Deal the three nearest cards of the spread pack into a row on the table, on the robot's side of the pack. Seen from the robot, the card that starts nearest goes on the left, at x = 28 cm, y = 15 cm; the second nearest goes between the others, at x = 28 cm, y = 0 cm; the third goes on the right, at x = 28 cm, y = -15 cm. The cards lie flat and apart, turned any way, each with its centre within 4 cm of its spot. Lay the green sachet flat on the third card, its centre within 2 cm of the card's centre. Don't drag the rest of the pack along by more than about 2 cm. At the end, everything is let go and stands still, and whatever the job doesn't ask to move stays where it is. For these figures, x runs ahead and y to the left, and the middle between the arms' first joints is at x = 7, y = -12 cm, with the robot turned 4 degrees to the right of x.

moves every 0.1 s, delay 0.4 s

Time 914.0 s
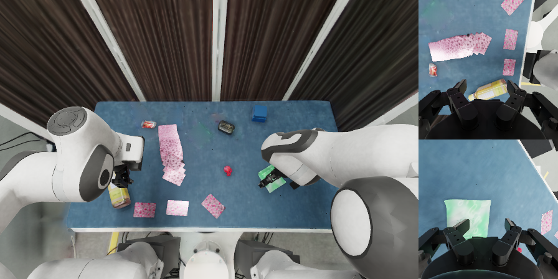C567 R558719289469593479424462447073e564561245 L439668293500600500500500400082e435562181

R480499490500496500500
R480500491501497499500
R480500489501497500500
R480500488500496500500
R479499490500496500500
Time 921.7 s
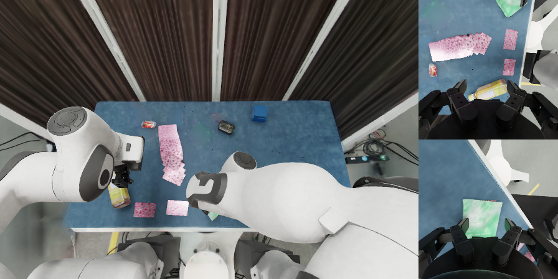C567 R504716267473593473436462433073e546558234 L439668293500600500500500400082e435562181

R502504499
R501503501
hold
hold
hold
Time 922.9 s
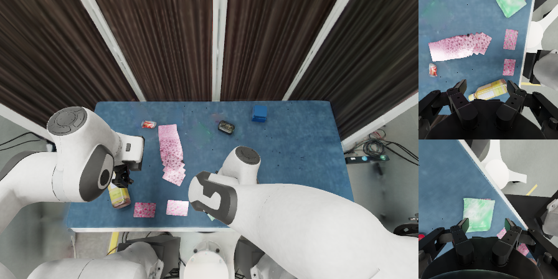C567 R506703270474593473436463433073e550555219 L439668293500600500500500400082e435562181

R509478508
R503494501
R499504498
R499502500
hold
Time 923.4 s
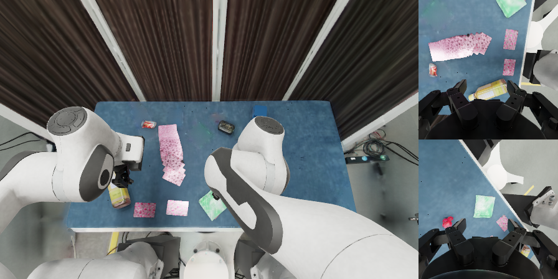C567 R514680277474593473437462432085e555554201 L439668293500600500500500400082e435562181

hold
hold
hold
hold
hold
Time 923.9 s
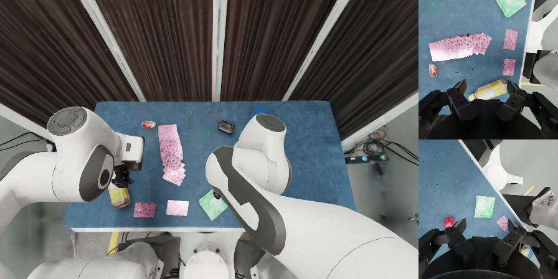C567 R514681277474593473437463432085e556554200 L439668293500600500500500400082e435562181

hold
hold
hold
hold
hold
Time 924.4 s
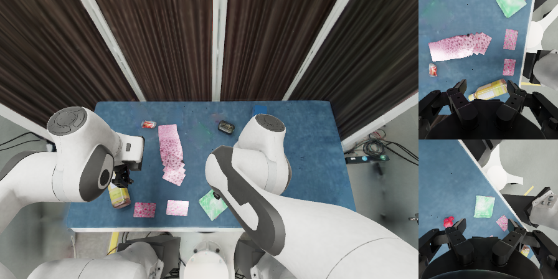C567 R514681277474593473437462432085e555554200 L439668293500600500500500400082e435562181

hold
hold
hold
hold
hold
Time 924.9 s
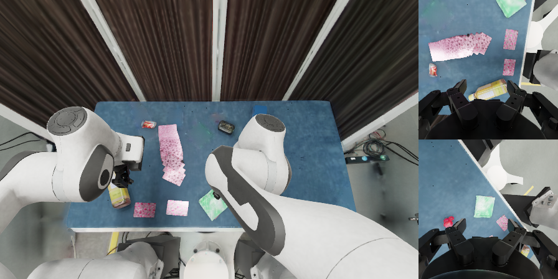C567 R514681277474593473437462432085e555554200 L439668293500600500500500400082e435562181

done
